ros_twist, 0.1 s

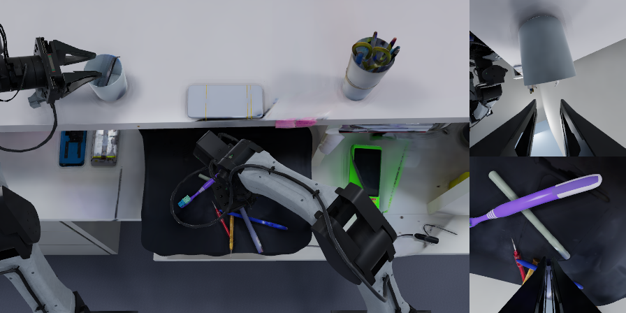R 277 -8 41, -1 1 -100, 42 -91 -1, 9. L 461 269 306, 36 -85 -39, 93 31 19, 37. Camera -2 10 1049, 36 -1 -93, 0 -100 1

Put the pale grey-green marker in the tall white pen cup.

right_twist: {linear: {x: 0.002, y: 0.000, z: 0.180}, angular: {x: 0.05, y: -0.11, z: 0.01}}
right_gripper: {position: 0.003}
left_twist: {linear: {x: -0.037, y: 0.045, z: 0.069}, angular: {x: -0.01, y: 0.03, z: 0.03}}
left_gripper: {position: 0.038}
